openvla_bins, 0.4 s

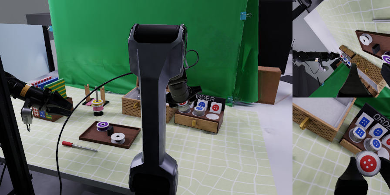R 134 21 859, 25 41 88, 95 -30 -13, 42. L -264 42 786, 90 40 16, -34 45 82, 45. Camera 490, 0 -92 -39

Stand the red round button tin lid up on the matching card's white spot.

170 122 139 119 158 173 0 128 128 128 128 128 128 117
